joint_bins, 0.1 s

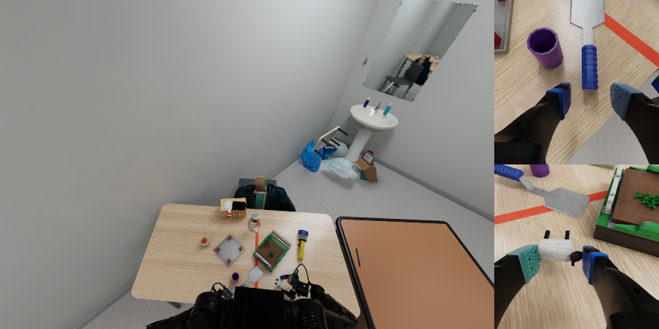R joints 6 50 -52 65 4 29 51, 186 -144 55, 31 81 -50, 93 -36 0, 41. L joints 27 -55 46 100 -21 12 -12, 116 104 58, 52 -51 -69, -71 -70 -2, 41. Camera -75 47 1195, 70 1 -72, 4 -100 2

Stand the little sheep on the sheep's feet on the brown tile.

127 134 132 145 140 129 100 0 128 128 128 128 128 128 128 111
